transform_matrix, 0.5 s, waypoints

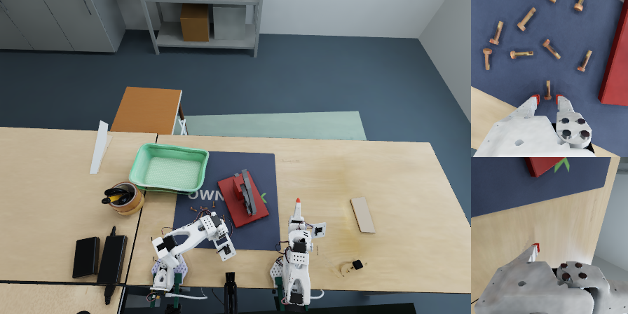R 154 -216 65, 71 -14 -69, 70 2 71, 115. L 101 39 20, -1 2 -100, 49 -87 -2, 21. Camera -103 -3 871, 52 -1 -85, 2 -100 2
right matrix: 0.090 0.701 0.707 0.154 0.990 0.016 -0.141 -0.216 -0.110 0.713 -0.693 0.065; gripper: 0.115
left matrix: 0.874 0.486 -0.008 0.101 0.486 -0.874 0.020 0.039 0.003 -0.022 -1.000 0.020; gripper: 0.021

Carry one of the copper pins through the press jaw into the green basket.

right matrix: 0.090 0.701 0.708 0.153 0.990 0.016 -0.141 -0.215 -0.110 0.713 -0.692 0.064
left matrix: 0.873 0.487 0.001 0.101 0.487 -0.873 0.006 0.039 0.004 -0.004 -1.000 0.013; gripper: 0.020
